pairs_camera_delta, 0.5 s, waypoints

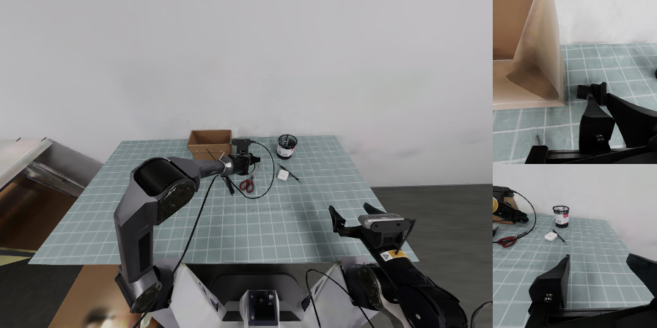R 323 140 439, -1 -51 86, 99 -10 -5, 100. L -8 -32 692, 4 -14 99, 100 2 -4, 26. Camera 564, -2 -61 -79

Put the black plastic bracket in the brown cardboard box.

R: position x=+0 y=+0 z=+0 rotation rx=+0.0 ry=+0.0 rz=+0.0 | L: position x=-7 y=-51 z=-121 rotation rx=-4.8 ry=+0.2 rz=-0.3 grip=-26
